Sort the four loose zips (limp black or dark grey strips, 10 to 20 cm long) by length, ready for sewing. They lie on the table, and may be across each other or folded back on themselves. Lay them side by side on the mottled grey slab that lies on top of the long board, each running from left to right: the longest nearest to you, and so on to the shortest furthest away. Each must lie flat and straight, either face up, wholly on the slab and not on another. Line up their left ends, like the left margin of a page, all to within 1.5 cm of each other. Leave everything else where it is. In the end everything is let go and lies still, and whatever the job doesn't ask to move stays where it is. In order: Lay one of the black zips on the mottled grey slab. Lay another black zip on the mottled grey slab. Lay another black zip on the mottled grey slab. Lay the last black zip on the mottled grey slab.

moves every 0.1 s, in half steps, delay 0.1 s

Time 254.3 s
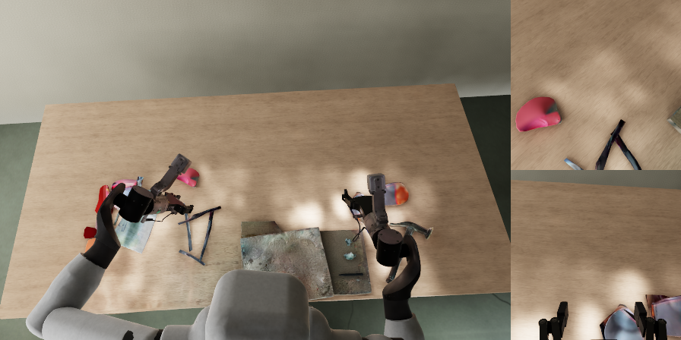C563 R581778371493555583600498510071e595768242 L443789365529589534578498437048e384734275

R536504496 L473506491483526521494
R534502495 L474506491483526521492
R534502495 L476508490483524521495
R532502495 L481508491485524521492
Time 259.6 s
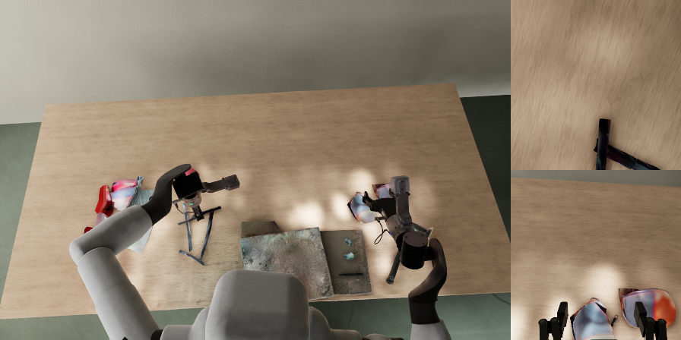C563 R596778369493555583600498509071e607758237 L450824368500600500540500408015e405727311

L500504500500500500487
L500502500500500500487
L499490498500500500487
L499476498
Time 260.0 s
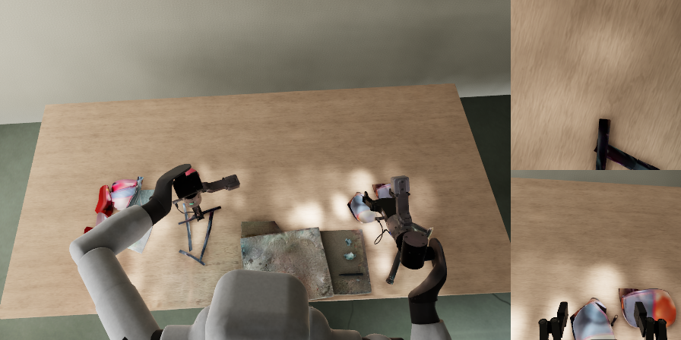C563 R596778369493555583600498509071e607758237 L450824368500600500540500408014e405726311

L500452500e488464503
L499434502e487454504
L496440507
L499456504
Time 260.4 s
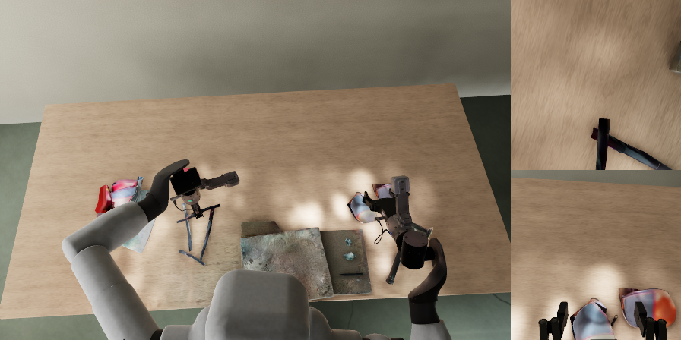C563 R596778369493555583600498509071e607758237 L450815367500600500540500408014e403721311

L499478502
L499490502
hold
hold
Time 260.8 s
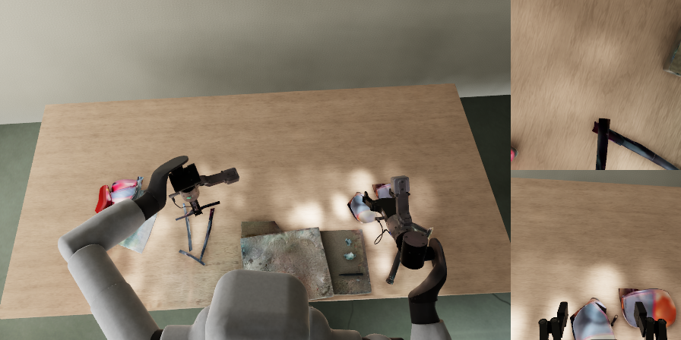C563 R596778369493555583600498509071e607758237 L450811368500600500540500408014e403719311

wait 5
L523498487500504500490
L549496474500508500490
L567494465500512500490
L569494464500512500490
L567492465499512498490
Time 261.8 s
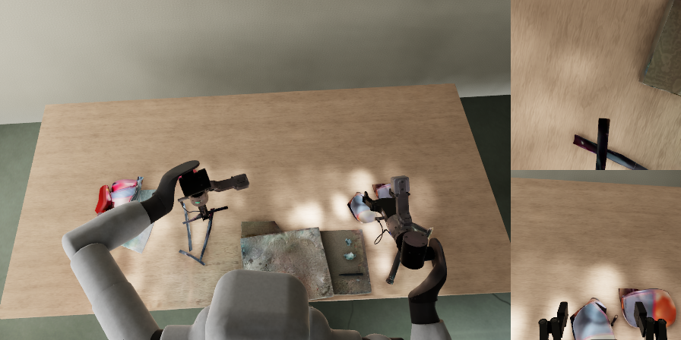C563 R596778369493555583600498509071e607758237 L459810362499600500535500406014e404719312

L567494465499512498490
L569496464499512498490
L564494468502514501490
L537496483502510501490
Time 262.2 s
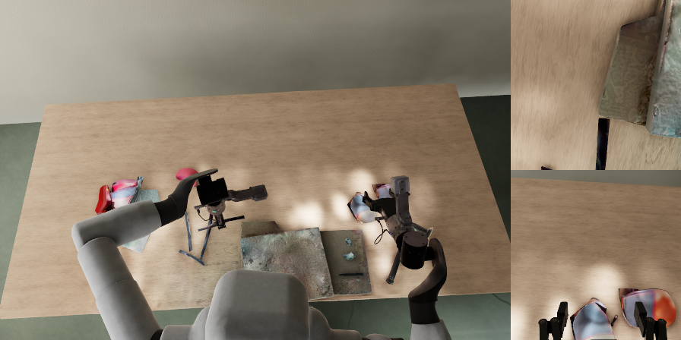C563 R596778369493555583600498509071e607758237 L473809355501600499528499404014e409717316

L537498483501510502490
L551500473500510500490
L565500465502512499490
L538500479502508499490e532478518
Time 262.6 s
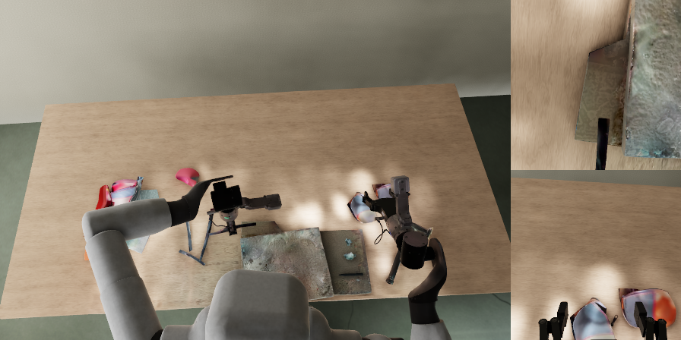C563 R596778369493555583600498509071e607758237 L482809350500600500522500402014e415713320

L538500481501508502490
L552500477501510502490
L571502464499512498490
L542500478500508500490
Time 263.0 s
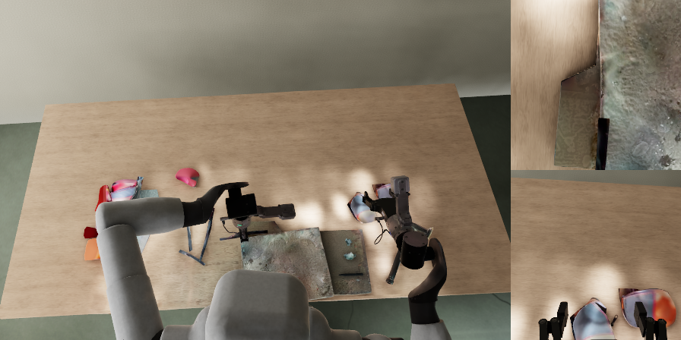C563 R596778369493555583600498509071e607758237 L492809344500600500516500401014e423711324

L540500478500508500490e539484512
L553500473502510499490e550486515
L564500468502514499490
L540502478500508500490
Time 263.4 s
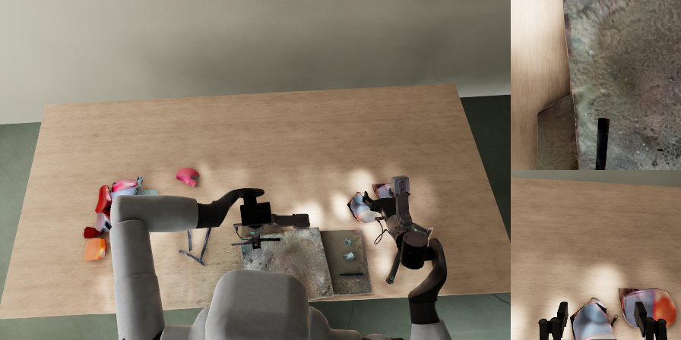C563 R596778369493555583600498509071e607758237 L502809339500600500509500400014e431710326

L542502480500506500490
L553502475500508500490e557486509
L563502466499512498490e565480509
L536500486502508501490
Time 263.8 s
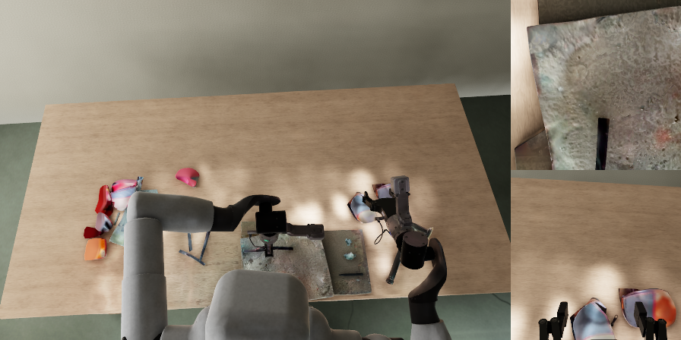C563 R596778369493555583600498509071e607758237 L512809333500600499503499400014e440710328

L528506488502504501490
L528512488502504499490e542484501
L530514481499506498490e546474500
L520508497
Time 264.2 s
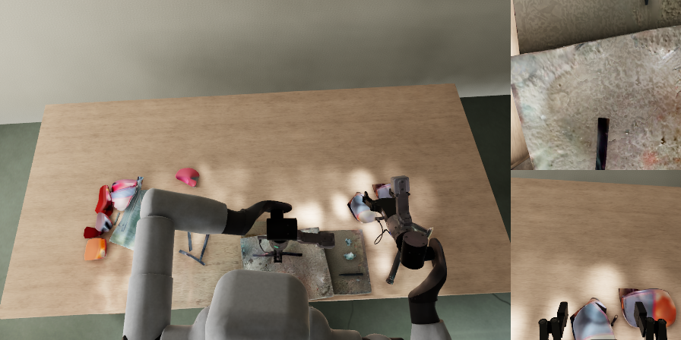C563 R596778369493555583600498509071e607758237 L518811329500600499499499400014e448708328

L513506496
L510510497e522486498
L507514496e524482497
L503512503501502502490
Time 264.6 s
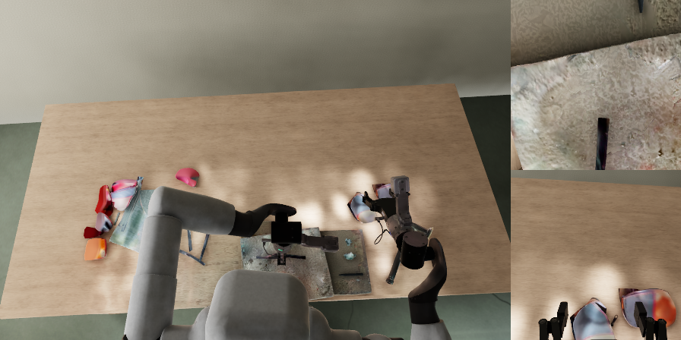C563 R596778369493555583600498509071e607758237 L520813328500600500498500400014e453705328

L503514503
L504510501
L501508498
L502508499
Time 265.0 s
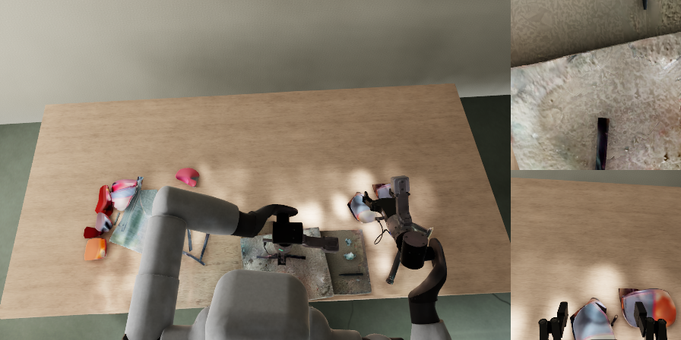C563 R596778369493555583600498509071e607758237 L521815328499600500497500400014e456705328

L502506501
L504504499e506494498
hold
hold
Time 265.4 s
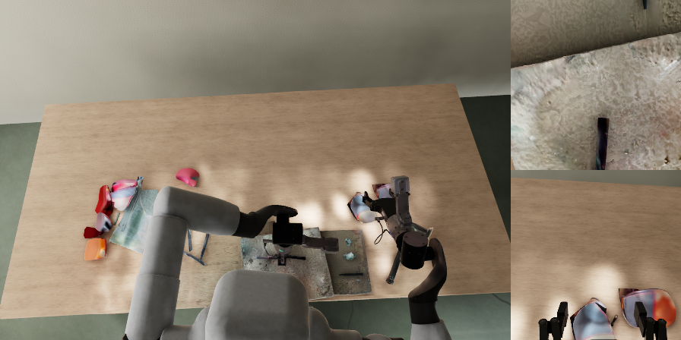C563 R596778369493555583600498509071e607758237 L521816328500600500497500400014e456705328

hold
hold
L500496500502500499514
L500492500
L500474500500500500509
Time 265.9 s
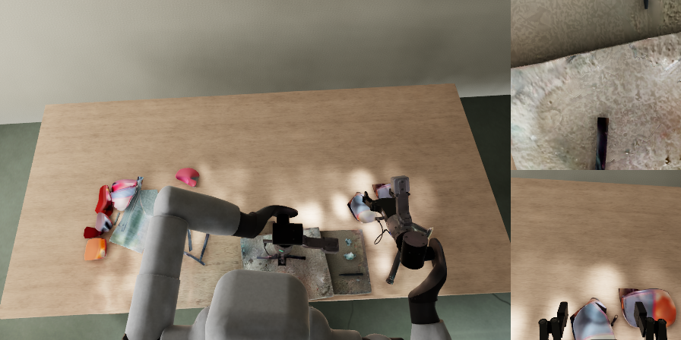C563 R596778369493555583600498509071e607758237 L521815328500600500497500400019e456704328

L499460502
L485456506499490498500
L471460508499480498500
L454478515502470499500e458470499
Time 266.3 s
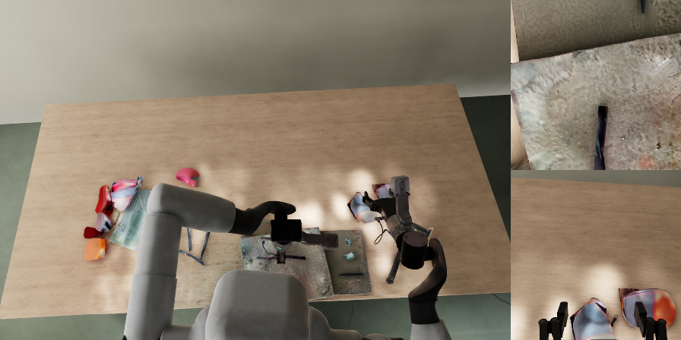C563 R596778369493555583600498509071e607758237 L518809329500600500503500400025e452700328

L445494518500464500500e458472497
L434500523501464502500
L435502520502462501500
L436502518502462499500
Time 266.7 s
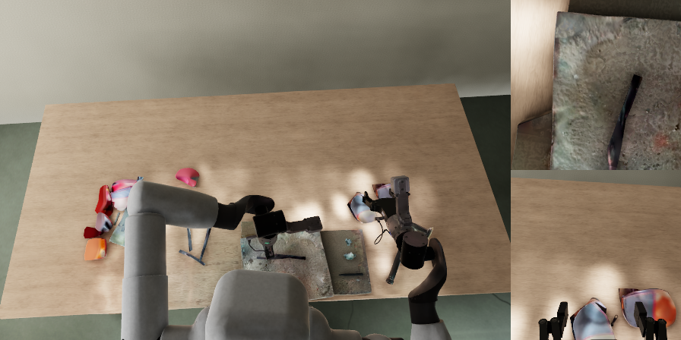C563 R596778369493555583600498509071e607758237 L508807332500600500528500404025e443696327

L435504518500462500500
L433502521500460500500
L435502518501460502500
L435502518501460502500
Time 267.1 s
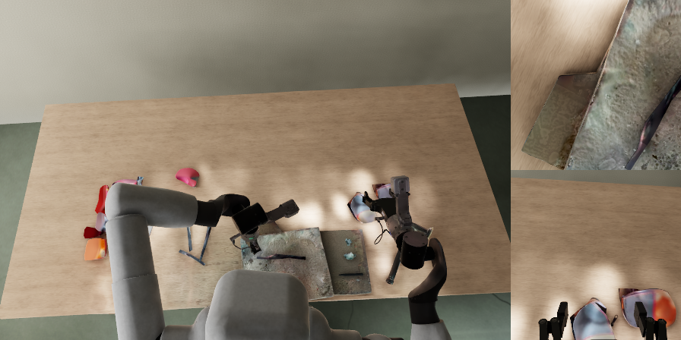C563 R596778369493555583600498509071e607758237 L495808336500600500555500416025e432694325

L436504518500462500500e433516482
L435504518500462500500e428524479
L439504513499460498500
L440502515500460500500
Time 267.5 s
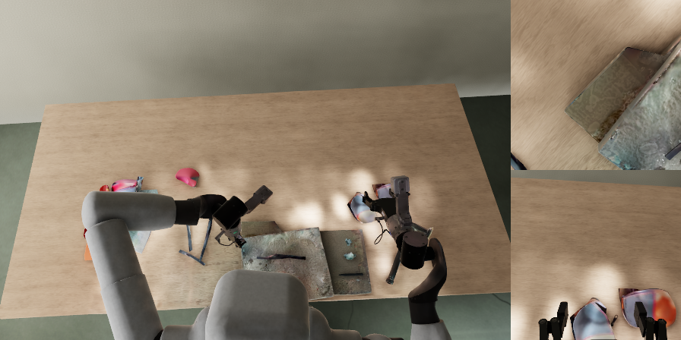C563 R596778369493555583600498509071e607758237 L482808340500600500576500435025e420696322

L436504516500460500500
L438502517500462500500e430542464
L444502514500468500500e416590451
L466506503497474497500
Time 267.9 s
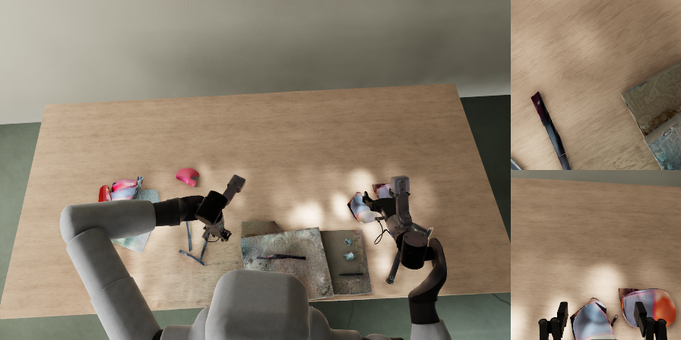C563 R596778369493555583600498509071e607758237 L469808343499600501591502458025e408701316

L473506501497478497500
L478504502498482499500
L480504502498484499500
L485502500498486499500
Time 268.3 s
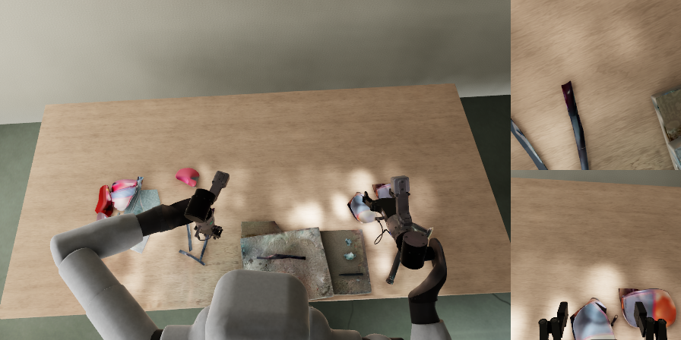C563 R596778369493555583600498509071e607758237 L463809345499600501596501471025e398717307

L486502502498488499500
L492502500498492499500
L490502501498492501500
L488502501498490501500
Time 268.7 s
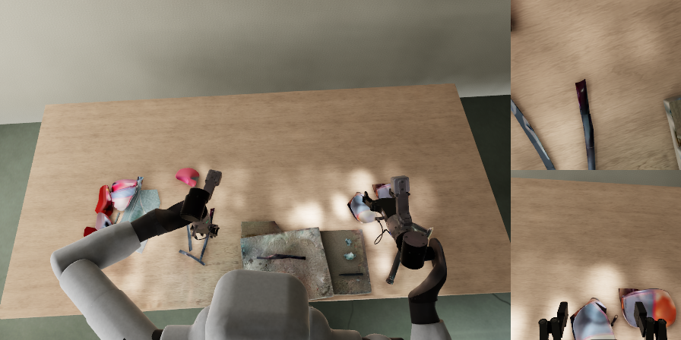C563 R596778369493555583600498509071e607758237 L460809346500600501597500478025e396726302

L486502502498490501500
L491502498498494499500
hold
hold
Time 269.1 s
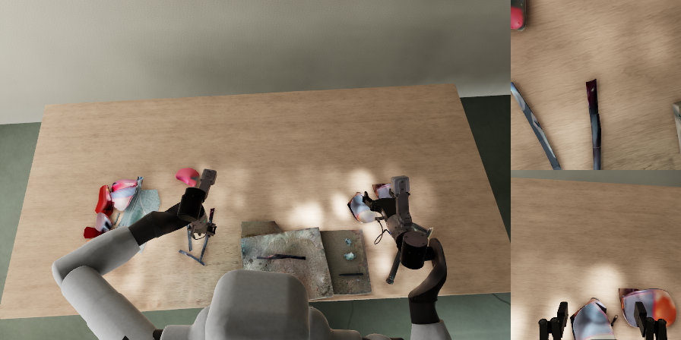C563 R596778369493555583600498509071e607758237 L458809346501600501598500482025e395730299

hold
hold
L500520506
L502538514
L503544512
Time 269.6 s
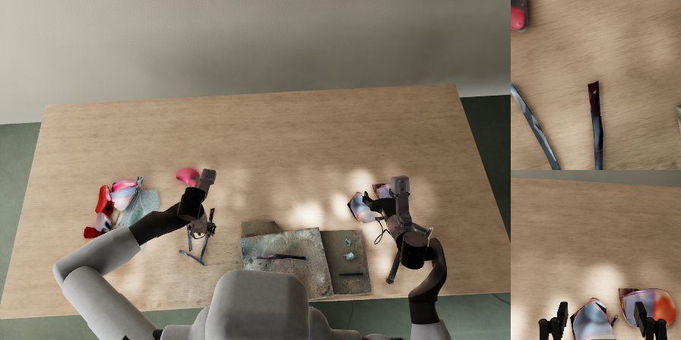C563 R596778369493555583600498509071e607758237 L458812347500600501599500483025e396731299

L504540507e511494516
L504534505e509488516
L499522511
L502512506
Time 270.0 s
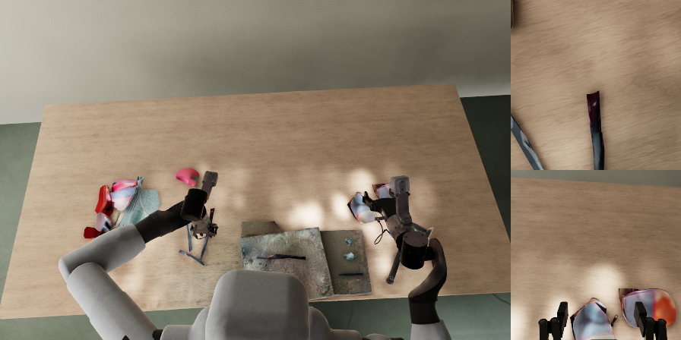C563 R596778369493555583600498509071e607758237 L458819349500600500599500483025e398732302

L502512501
L502514501
L502516499e504494507
L502516499e502492508
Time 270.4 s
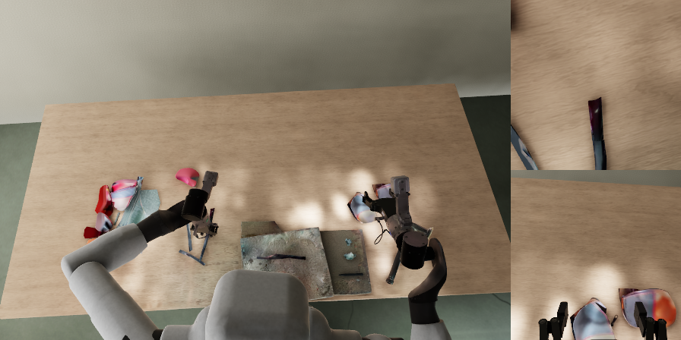C563 R596778369493555583600498509071e607758237 L458822350501600500599499483025e399732302

L499510504
L501508504
L502508501
L502506499
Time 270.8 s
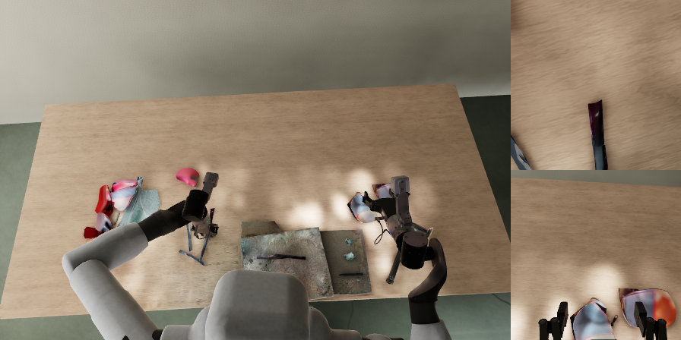C563 R596778369493555583600498509071e607758237 L458824350500600500599500483025e400732303

L501504498
hold
hold
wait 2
L502504499502500499488
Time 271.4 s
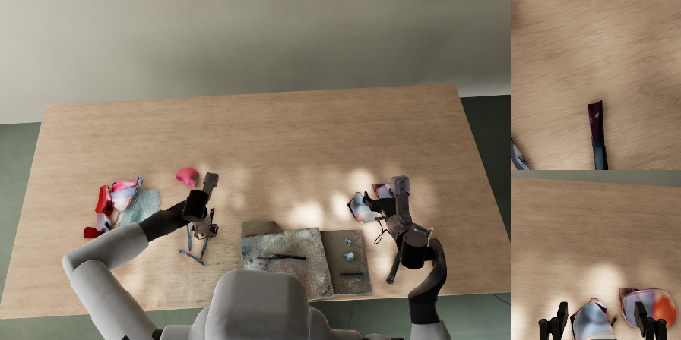C563 R596778369493555583600498509071e607758237 L458824350500600500599500483025e400732303

L502508499502500499488
L501508498500500500479
L501508498498500501485
L501506498498500499489
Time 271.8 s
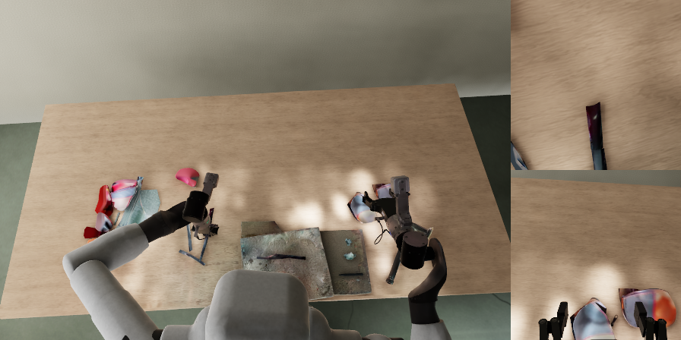C563 R596778369493555583600498509071e607758237 L458825351500600501599500483012e400732303

L501506496499500498489
L501498496500500500490
L500488494
L499470496
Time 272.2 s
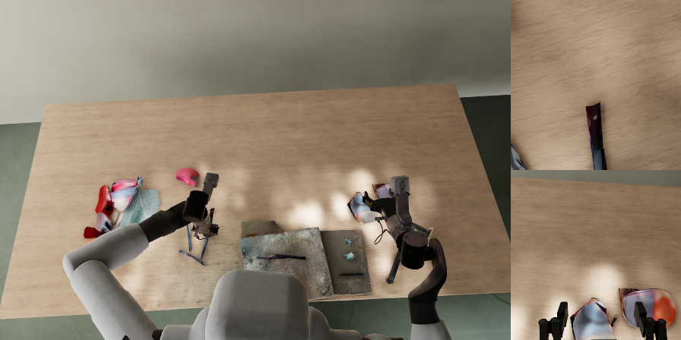C563 R596778369493555583600498509071e607758237 L459825350501600500598499483012e400732303

L497452505
L500444508
L500444508
L500456506e492462508
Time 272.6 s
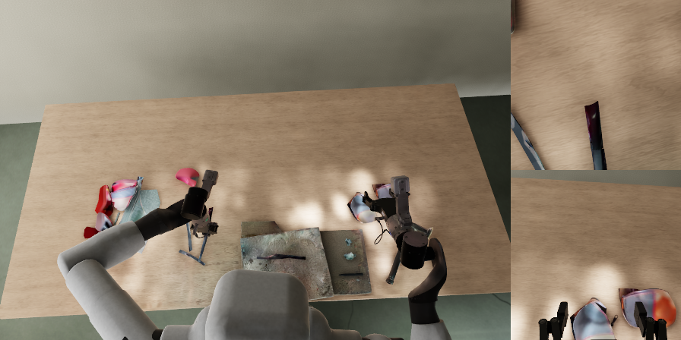C563 R596778369493555583600498509071e607758237 L459816349500600500599499483012e398728303

L498468507e494462510
L495484505
L499494504
hold
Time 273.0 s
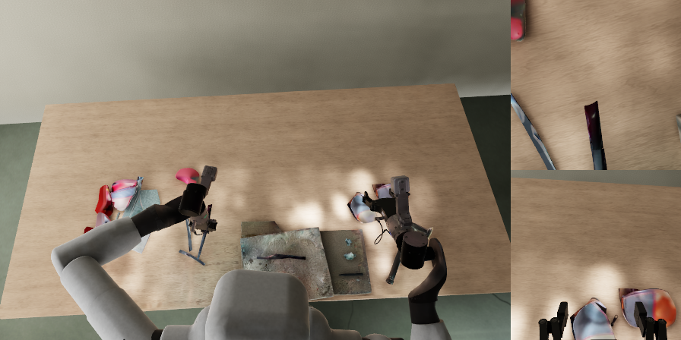C563 R596778369493555583600498509071e607758237 L458811350500600500598500483012e397723304

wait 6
L516498491500510500490
L532496481500520500490
L550494469500530500490
L557494465500536500490e525484528
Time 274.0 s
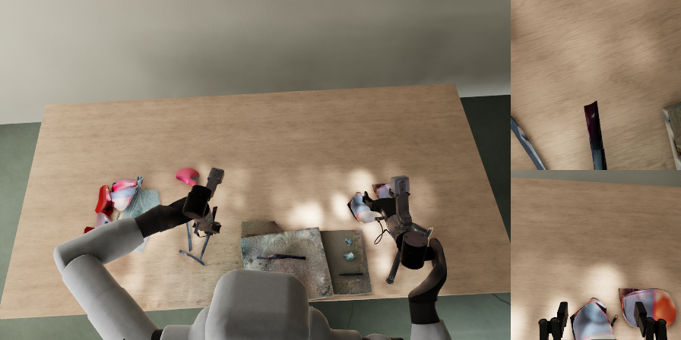C563 R596778369493555583600498509071e607758237 L463811347501600501596500473012e398723306

L562494462500538500490e531478535
L561492464501538502490
L538496479500524500490
L538498479500524500490
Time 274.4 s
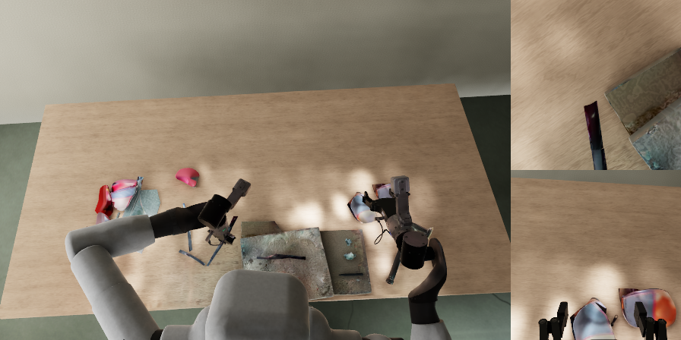C563 R596778369493555583600498509071e607758237 L475809340501600500587499450012e404721312

L550498469500532500490e536478531
L539498475500522500490e531468529
L534498480501524502490
L548500472501532502490
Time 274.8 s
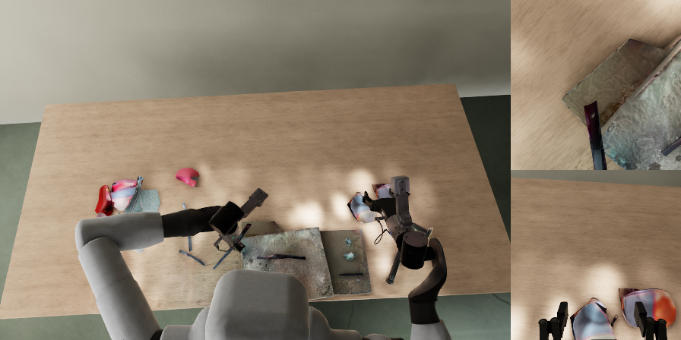C563 R596778369493555583600498509071e607758237 L483809335501600500577499436012e410718316

L537500477500522500490
L539502475500524500490e535484521
L551502467500532500490e551482527
L535500478501522502490
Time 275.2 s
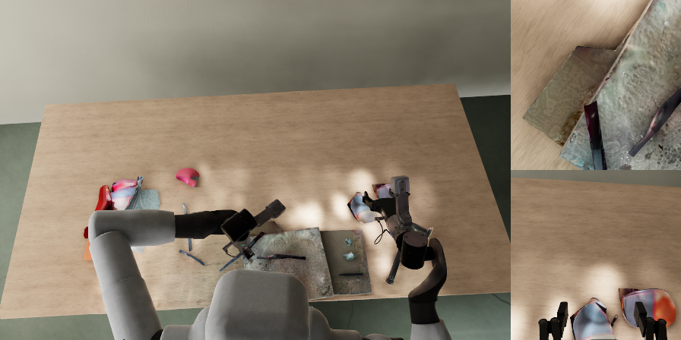C563 R596778369493555583600498509071e607758237 L492809330501600500563499422012e417717320

L535500478500522500490
L550502471500532500490
L539502477498522501490e545482519
L539502477498522501490e550476517
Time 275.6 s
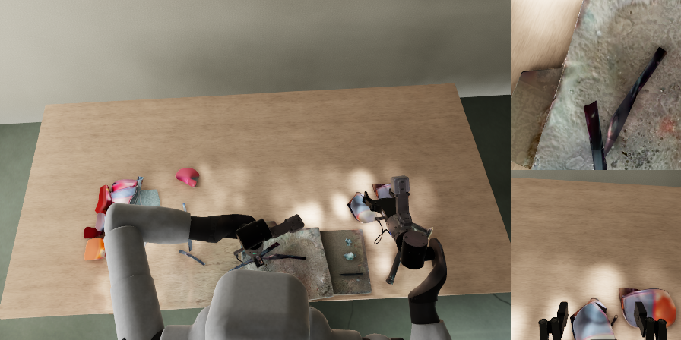C563 R596778369493555583600498509071e607758237 L500809324501600500547499412012e426716324

L548500478502532501490
L535500478500522500490
L539500477500522500490
L552502471500532500490e568480512
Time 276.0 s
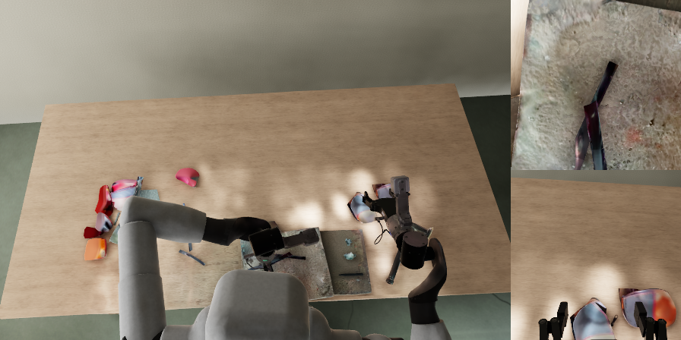C563 R596778369493555583600498509071e607758237 L508810320501600500531500405012e435714327

L541500474499522498490e557466511
L531500485502520501490
L538502481502526501490
L541502474500524500490
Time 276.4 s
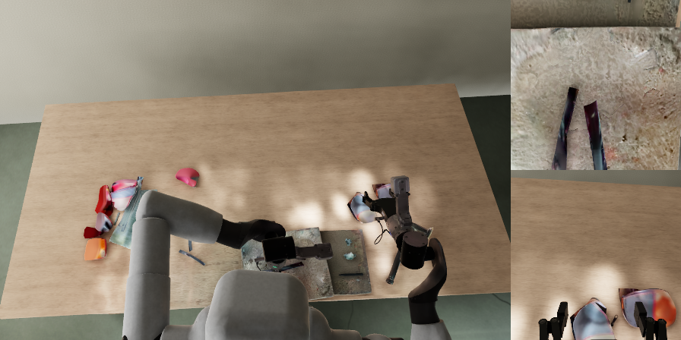C563 R596778369493555583600498509071e607758237 L516810315501600500513500401012e445711328

L532508481498518501490e548482499
L525512485498514501490e546474500
L517512495502512501490
L513510496502508499490
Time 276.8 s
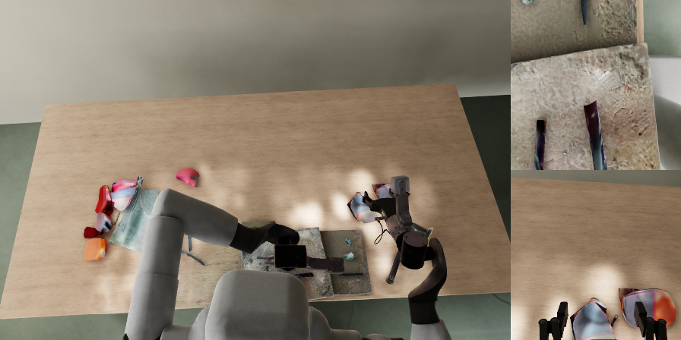C563 R596778369493555583600498509071e607758237 L523811311501600499500499400012e454709328

L507512496
L501514498e518488499
L501516498e520486498
L501514504502502501490
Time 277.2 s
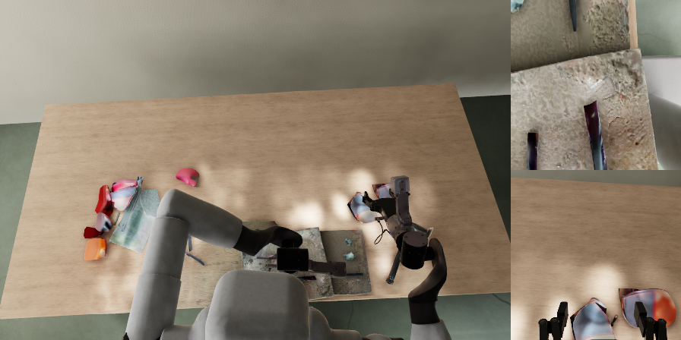C563 R596778369493555583600498509071e607758237 L524814310501600499498499400012e457709328

L501510502
L500508500
L500510500
L500508500
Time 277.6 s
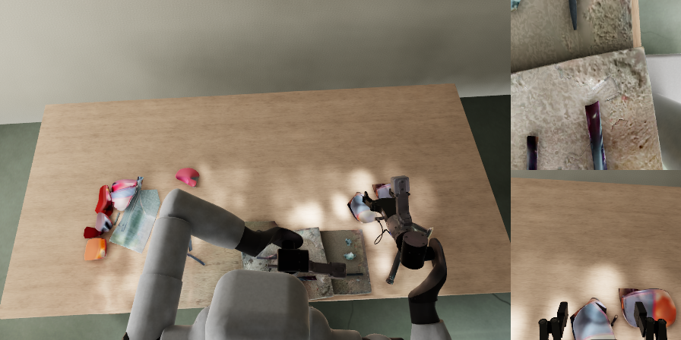C563 R596778369493555583600498509071e607758237 L525816310501600500497500400012e459709327

hold
hold
hold
L502498499498500501514
L500494500
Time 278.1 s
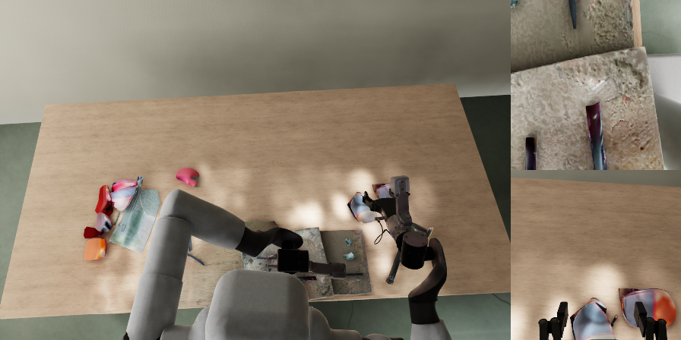C563 R596778369493555583600498509071e607758237 L524816310501600500497500400012e459709327

L501478502500500500509
L499462502
L487456512502492499500
L474458518502484499500
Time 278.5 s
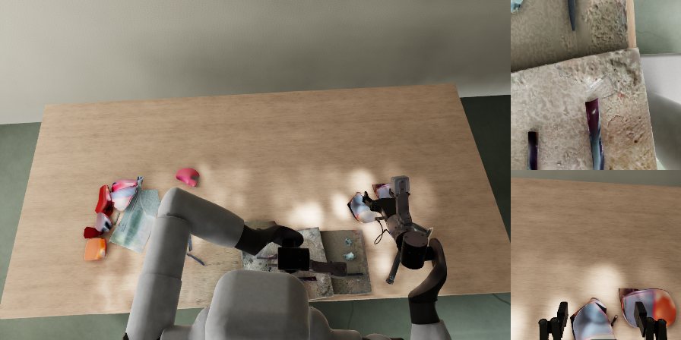C563 R596778369493555583600498509071e607758237 L524812310501600499498499400023e457706328

L458474528501474498500
L445488534501466498500e444470501
L434498537502464499500e439476498
L434500537502464499500
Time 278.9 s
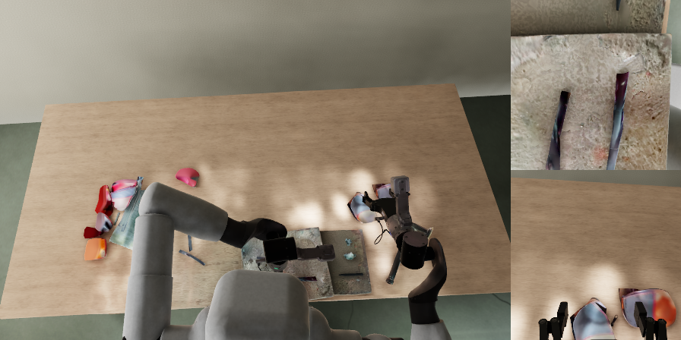C563 R596778369493555583600498509071e607758237 L515807315502600499518499402023e447701328

L433500535502462499500
L433500535502462499500
L433502535502462499500
L433502535502462499500
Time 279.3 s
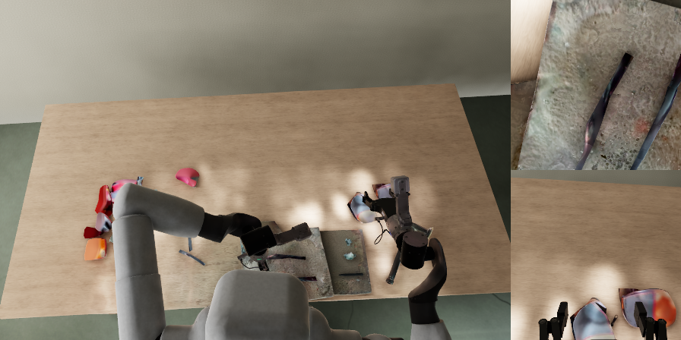C563 R596778369493555583600498509071e607758237 L502808322503600501544499410023e434698326

L433500535502462499500e423512478
L433500535501462498500e422516474
L438502530499462496500
L436502530500462500500
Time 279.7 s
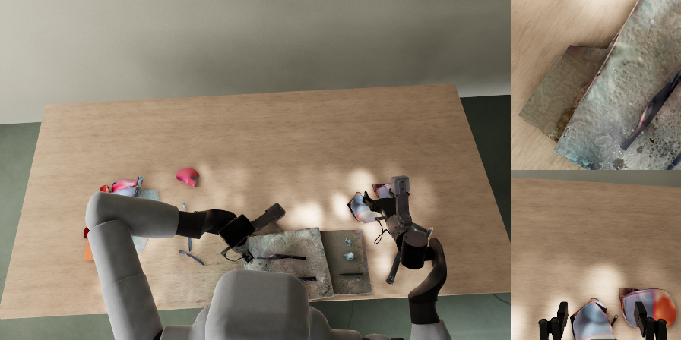C563 R596778369493555583600498509071e607758237 L487808330504600503569499428023e418700321

L433502533502462499500
L433500535502462499500e436518464
L433500533502460499500e437522462
L438502532501460498500
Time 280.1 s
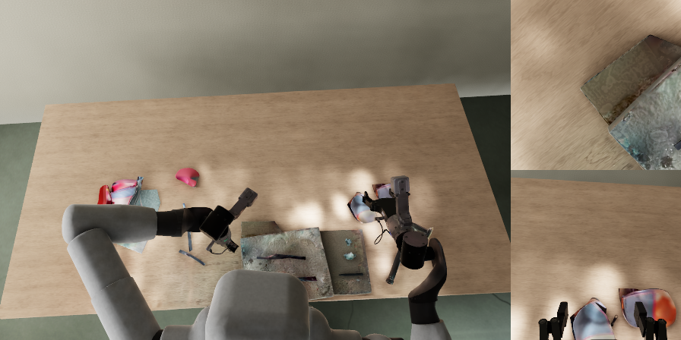C563 R596778369493555583600498509071e607758237 L475808336503600505585500447023e408701316

L434502533502462499500
L433502535502462499500
L433502535502462499500e456522461
L431500536502460501500e458528460
